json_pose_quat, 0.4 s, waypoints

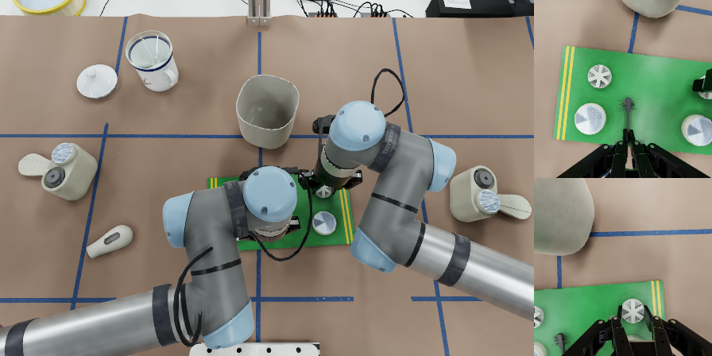R 448 -161 23, 0 0 -100, -2 -100 0, 43. L 340 -31 24, 0 -1 -100, 16 -99 0, 4. Camera 189 -15 792, 35 -1 -94, -1 -100 1
{"right": {"position": [0.448, -0.161, 0.023], "rotation": [0.001, -1.000, 0.011, 0.002], "gripper": 0.043}, "left": {"position": [0.340, -0.031, 0.024], "rotation": [0.002, 0.997, 0.080, -0.002], "gripper": 0.004}}

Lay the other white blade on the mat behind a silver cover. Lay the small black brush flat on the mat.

{"right": {"position": [0.446, -0.159, 0.018], "rotation": [0.001, -1.000, 0.011, 0.003], "gripper": 0.003}, "left": {"position": [0.340, -0.033, 0.021], "rotation": [0.002, 0.997, 0.080, -0.001], "gripper": 0.000}}
